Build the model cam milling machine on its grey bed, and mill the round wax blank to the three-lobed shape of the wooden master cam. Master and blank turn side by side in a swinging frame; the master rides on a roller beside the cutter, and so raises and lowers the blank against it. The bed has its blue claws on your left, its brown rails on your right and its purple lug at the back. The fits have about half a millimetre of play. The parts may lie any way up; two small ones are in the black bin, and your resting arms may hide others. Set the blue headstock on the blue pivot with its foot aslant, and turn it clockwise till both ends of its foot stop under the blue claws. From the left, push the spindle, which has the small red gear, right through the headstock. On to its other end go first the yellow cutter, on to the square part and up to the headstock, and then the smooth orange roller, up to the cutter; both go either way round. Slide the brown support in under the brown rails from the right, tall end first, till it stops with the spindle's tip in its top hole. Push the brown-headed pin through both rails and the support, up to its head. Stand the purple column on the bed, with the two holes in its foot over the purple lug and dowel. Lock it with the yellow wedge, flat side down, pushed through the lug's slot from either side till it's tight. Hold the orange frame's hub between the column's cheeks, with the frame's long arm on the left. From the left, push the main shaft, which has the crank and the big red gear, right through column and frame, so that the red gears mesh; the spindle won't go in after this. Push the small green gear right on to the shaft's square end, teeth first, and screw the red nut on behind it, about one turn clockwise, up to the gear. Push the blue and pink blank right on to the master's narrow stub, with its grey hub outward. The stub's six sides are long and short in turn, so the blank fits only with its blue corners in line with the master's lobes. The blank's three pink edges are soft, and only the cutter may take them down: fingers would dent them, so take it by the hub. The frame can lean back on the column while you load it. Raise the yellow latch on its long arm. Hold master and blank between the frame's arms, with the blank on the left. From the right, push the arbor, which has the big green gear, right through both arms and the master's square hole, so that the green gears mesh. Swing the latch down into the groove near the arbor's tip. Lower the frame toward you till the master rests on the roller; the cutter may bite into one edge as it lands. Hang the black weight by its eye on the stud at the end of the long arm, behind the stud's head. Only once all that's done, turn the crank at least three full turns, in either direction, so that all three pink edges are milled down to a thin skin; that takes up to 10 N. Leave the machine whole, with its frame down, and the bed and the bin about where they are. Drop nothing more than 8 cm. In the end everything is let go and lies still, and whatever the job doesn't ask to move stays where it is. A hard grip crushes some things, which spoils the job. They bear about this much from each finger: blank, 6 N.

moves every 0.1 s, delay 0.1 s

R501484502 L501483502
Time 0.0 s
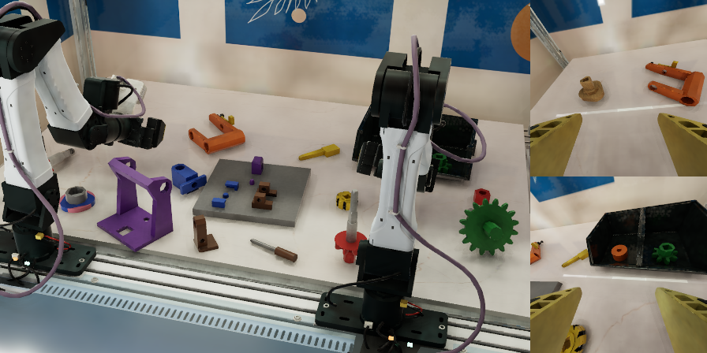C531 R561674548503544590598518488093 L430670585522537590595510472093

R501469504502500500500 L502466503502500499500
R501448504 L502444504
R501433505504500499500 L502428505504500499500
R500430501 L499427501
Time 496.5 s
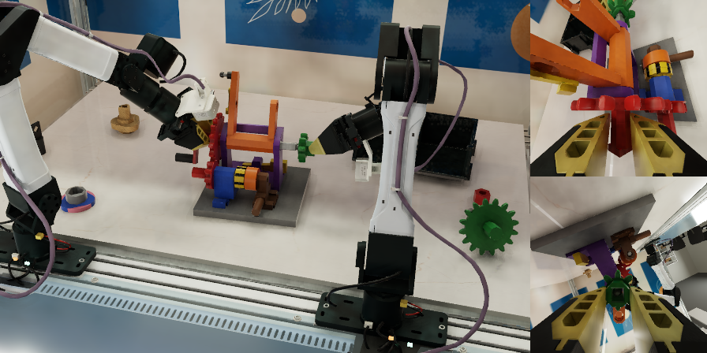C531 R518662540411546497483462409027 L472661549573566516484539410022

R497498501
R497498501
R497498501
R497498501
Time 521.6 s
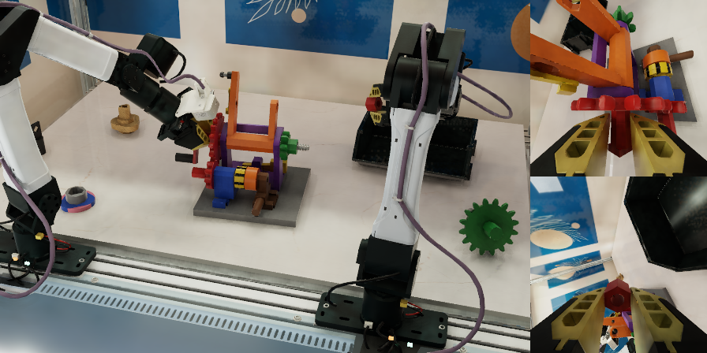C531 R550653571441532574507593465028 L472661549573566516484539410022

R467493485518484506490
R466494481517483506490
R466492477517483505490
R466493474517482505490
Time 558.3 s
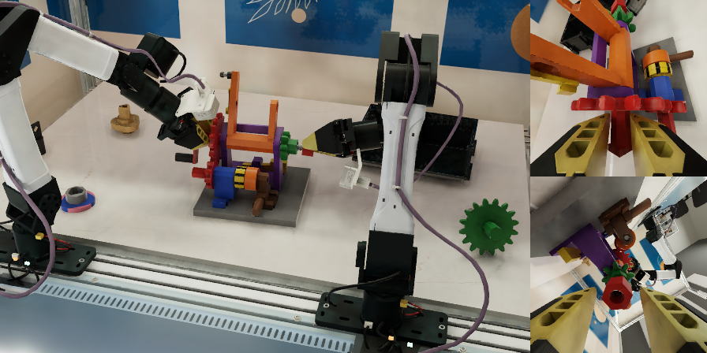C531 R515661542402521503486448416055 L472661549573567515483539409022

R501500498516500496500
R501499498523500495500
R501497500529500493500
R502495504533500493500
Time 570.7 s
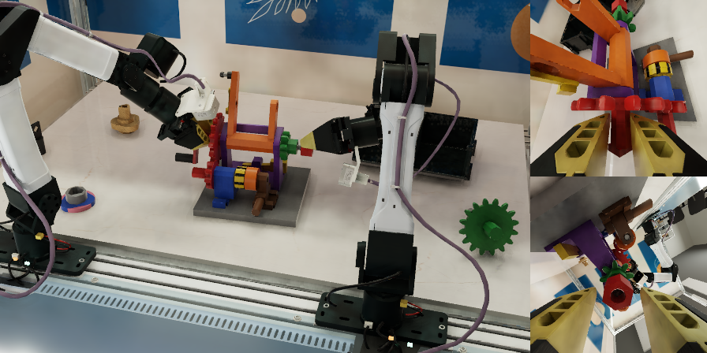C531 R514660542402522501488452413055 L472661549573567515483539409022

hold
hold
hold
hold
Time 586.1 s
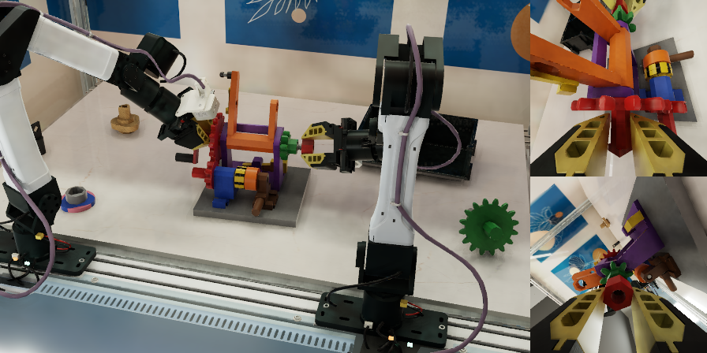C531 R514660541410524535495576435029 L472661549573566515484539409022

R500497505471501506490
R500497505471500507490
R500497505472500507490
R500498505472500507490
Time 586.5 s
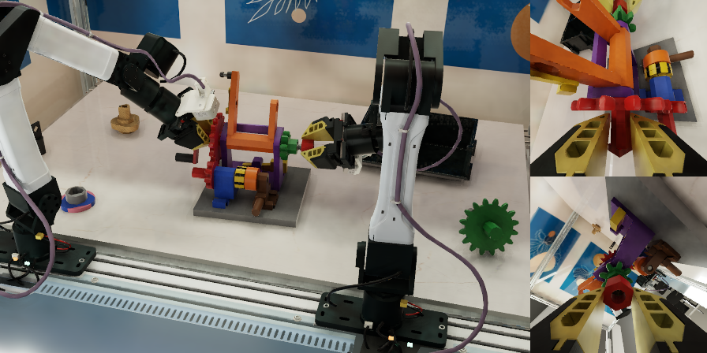C531 R514660541408529528492554416029 L472661549573566515484539409022

R500498505472501507490
R500498505472501507490
R500499505472501508490
R500499505472500508490
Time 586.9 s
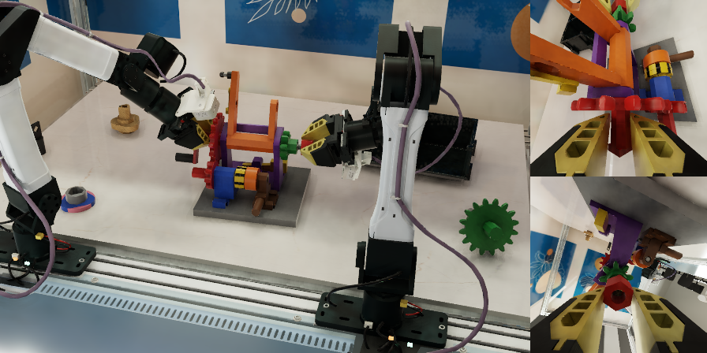C531 R514660541407531521490533406029 L472661549573566516484539409022

R500499505471500508490
R500500505471501509490
R500500505473501509490
R500500505473501509490
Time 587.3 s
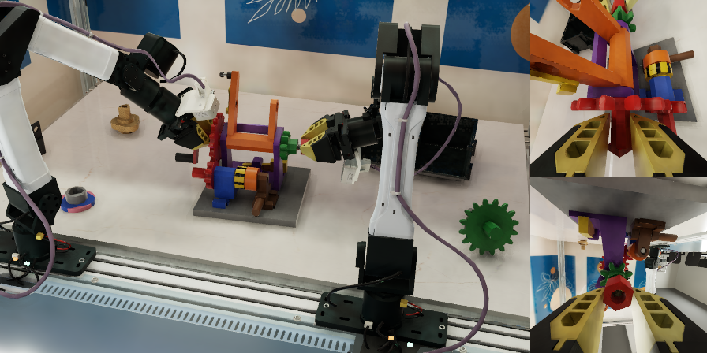C531 R514660542406531512489505401029 L472661549573567516484539409022

R500501505472501509490
R500501504471502509490
R500501504471502509490
R500502504471502510490
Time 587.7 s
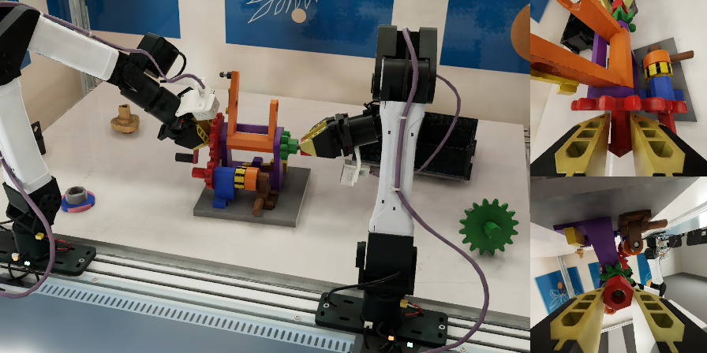C531 R514660542404528503490476403029 L472661549573567516484539409022

R500501504478502508490
R500501504485503507490
R500501504490504506490
R500502504491504505490
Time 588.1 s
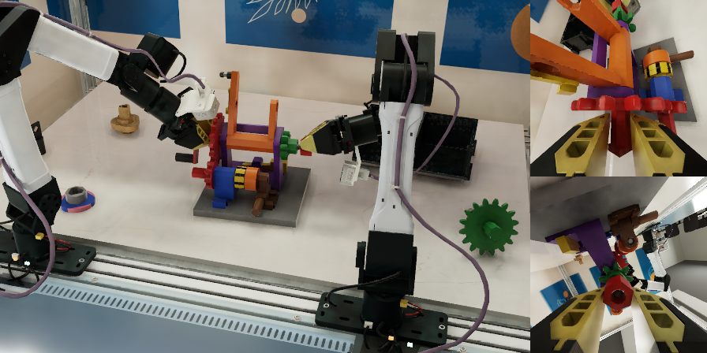C531 R514660542404526499492465407029 L472661549573567516484539409022

R500502504491504505490
R500502504492504505490
R500502504492504505490
R500502504492504505490
R500502504492504505528
R500502504492504505528
R500502504491503505523
R500506494485502504500
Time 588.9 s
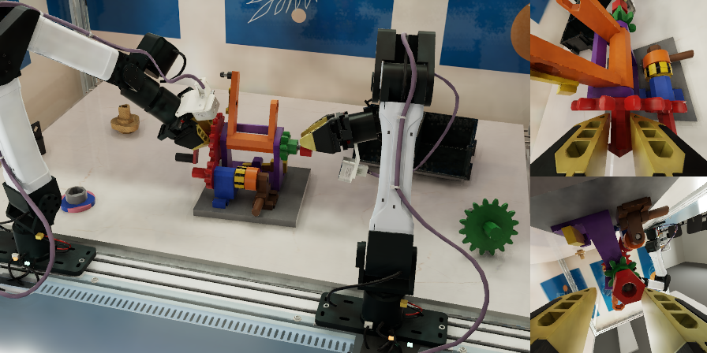C531 R514658545403524503490472405055 L472661549573567515483539410022

R500509490483500502500
R500509488483500501500
R500507489486499500500
R500504490489499500500
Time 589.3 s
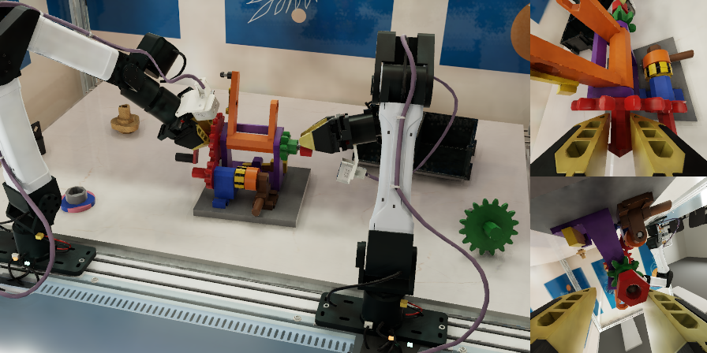C531 R513659546402521503490466406055 L472661549573567516483539410022

R500503491492499500500
R500502492495499499500
R500502494497499499500
R500501496
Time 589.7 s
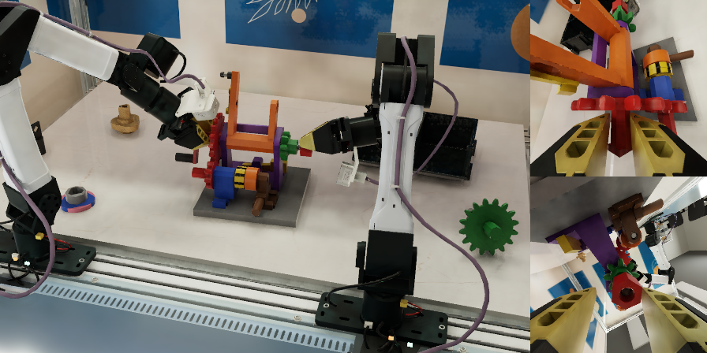C531 R513660544402520501490459409055 L472661549573567516483539410022

hold
hold
hold
hold
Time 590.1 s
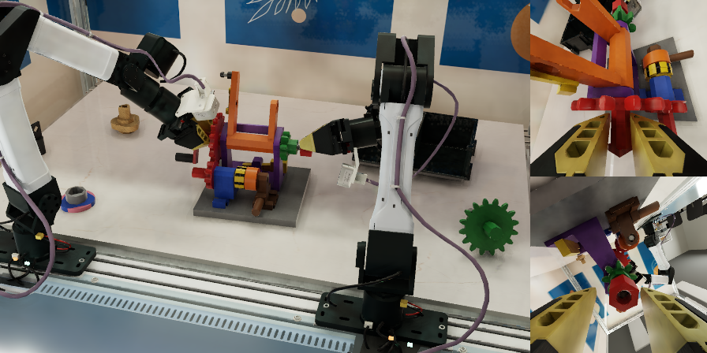C531 R513660543402521500491458410055 L472661549573567516483539410022

hold
R501499500509500498500
R502498500517500496500
R502497501525500494500
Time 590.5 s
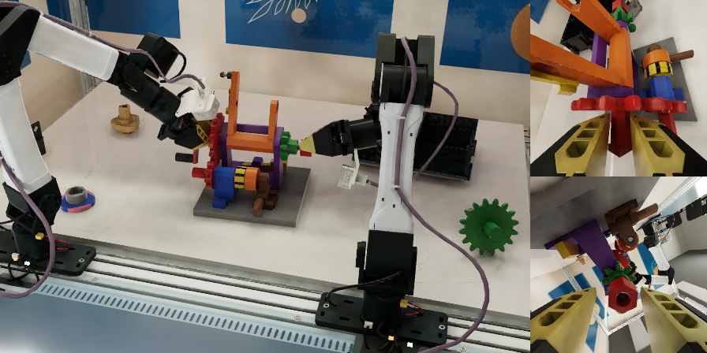C531 R513662542402521500491457410055 L472661549573567516483539410022

R502491504533500493500
R502488507536500492500
R502490509537500493500
R502492511537500493500
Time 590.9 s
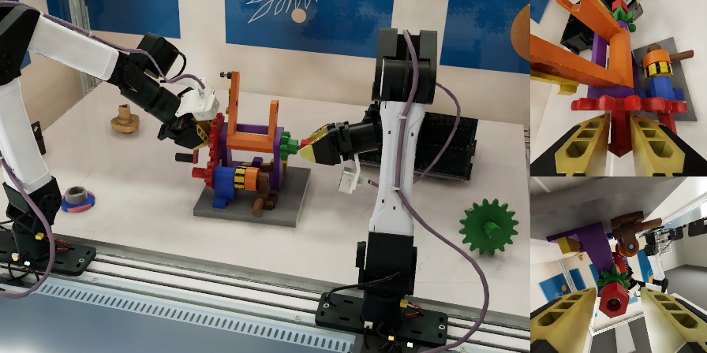C531 R514661540404526505489481403055 L472661549573567516483539410022

R502492511537500493500
R502491512538500492500
R502489512539500492500
R502488513539500492500
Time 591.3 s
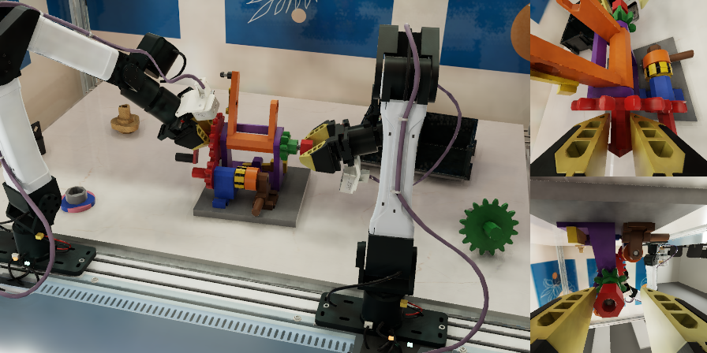C531 R514662539405529511489503401055 L472661549573567516483539410022

R501488514540500492500
R501488513540500492500
R500486512540500492500
R500485511540500492500
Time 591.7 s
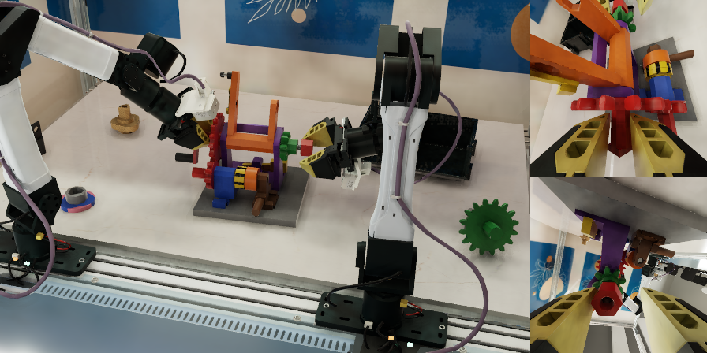C531 R514663539407531520490531405055 L472661549573567516483540410022

R499484510540500492500
R498484509539499492500
R498484508539499492500
R498484508539499492500
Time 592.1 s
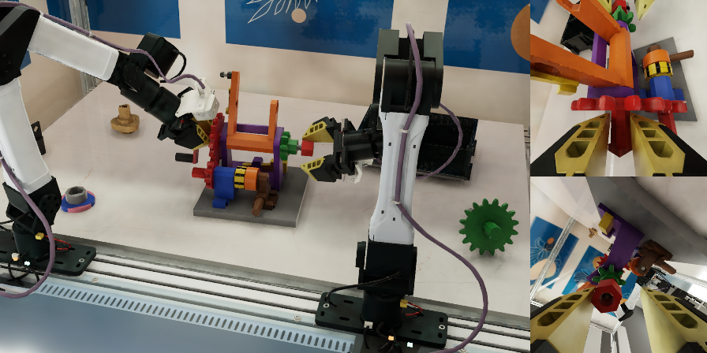C531 R514662539410530530492557418055 L472661549573567515483540410022

R498483508540499492500
R497483507540498492500
R497483507540498492500
R497487508538498492500
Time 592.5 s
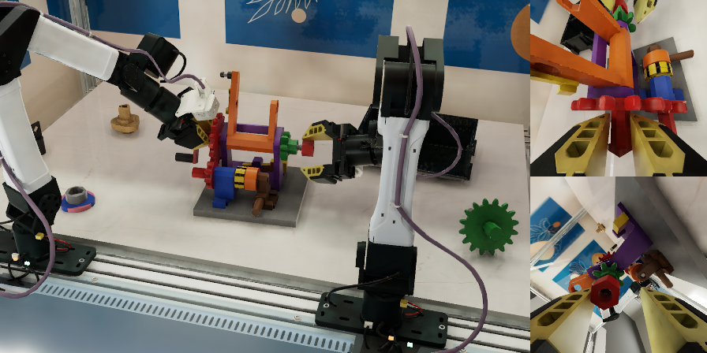C531 R514662539411525539495578438055 L472661549573567516483540410022

R497489507535498492500
R496491506531498492500
R496491507526499493500
R496491507529499493500
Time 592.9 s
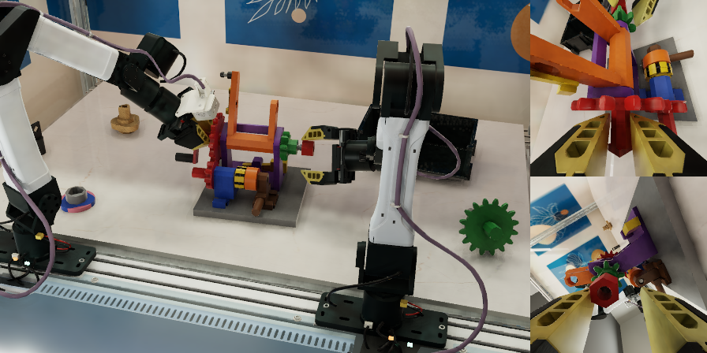C531 R514663538412521543499589454055 L472661549573567516483540410022

R495491506533498492500
R496489507537498492500
R496487507538498492500
R497485507540498491500
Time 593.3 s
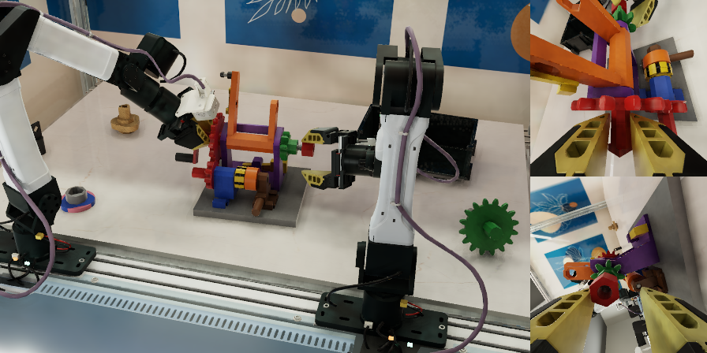C531 R514663539413516547503596473055 L472661549573567516483540410022

R499483508540498491500
R498482507533498493500
R498482505527498494500
R497482503521498495500
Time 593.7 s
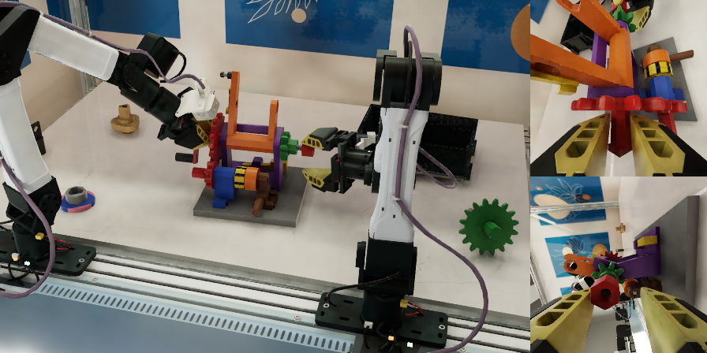C531 R515663540414511549506599490055 L472661549573567516483540410022

R497482503519498496500
R497484502517498496500
R497484502517498496500
R498486502515498497500
